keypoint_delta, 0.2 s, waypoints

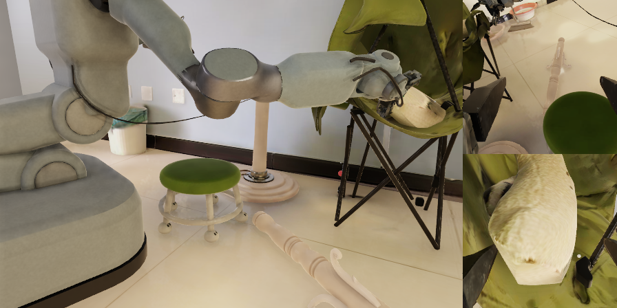R 499 120 958, 62 26 74, 53 -84 -15, 96. L -176 8 1266, 61 29 -74, -79 21 -57, 84. Camera 591, 0 29 96, 100 -1 0

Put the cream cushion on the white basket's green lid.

R505499505496504501502497499 L500500500504499503497501497
